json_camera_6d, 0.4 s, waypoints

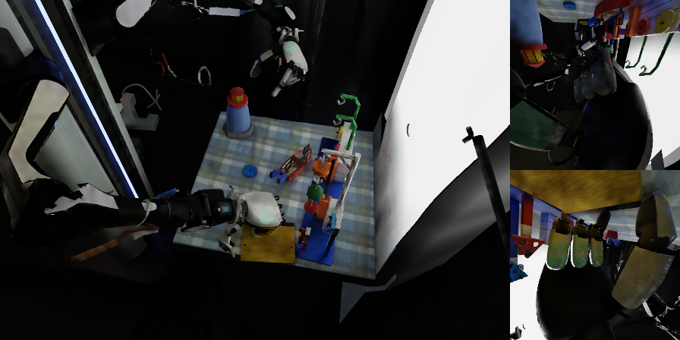R -4 131 910, -9 -6 99, -99 8 -8, 44, tips 48 114 70, 59 52 81, 27 85 -4, 45 78 -12, 57 81 -32. L 32 -266 1047, -82 54 -22, 56 64 -53, 90, tips 31 -132 75, 36 -17 85, 18 -76 6, 34 -76 -8, 48 -75 -21. Camera 815, 0 -61 -79
{"right": {"position": [-0.004, 0.131, 0.910], "rotation": [0.071, 0.995, 0.064, -0.994, 0.077, -0.081], "gripper": 0.044, "thumb": [0.048, 0.114, 0.070], "index": [0.059, 0.052, 0.081], "middle": [0.027, 0.085, -0.004], "ring": [0.045, 0.078, -0.012], "little": [0.057, 0.081, -0.032]}, "left": {"position": [0.032, -0.266, 1.047], "rotation": [0.144, 0.550, 0.823, 0.561, 0.639, -0.526], "gripper": 0.090, "thumb": [0.031, -0.132, 0.075], "index": [0.036, -0.017, 0.085], "middle": [0.018, -0.076, 0.006], "ring": [0.034, -0.076, -0.008], "little": [0.048, -0.075, -0.021]}}

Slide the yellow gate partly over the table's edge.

{"right": {"position": [-0.006, 0.146, 0.901], "rotation": [0.132, 0.990, 0.038, -0.984, 0.136, -0.112], "gripper": 0.046, "thumb": [0.048, 0.115, 0.070], "index": [0.059, 0.051, 0.082], "middle": [0.027, 0.085, -0.004], "ring": [0.045, 0.078, -0.012], "little": [0.057, 0.081, -0.032]}, "left": {"position": [0.032, -0.266, 1.047], "rotation": [0.144, 0.550, 0.823, 0.561, 0.639, -0.526], "gripper": 0.095, "thumb": [0.031, -0.132, 0.075], "index": [0.037, -0.017, 0.085], "middle": [0.018, -0.076, 0.006], "ring": [0.034, -0.076, -0.008], "little": [0.048, -0.075, -0.021]}}
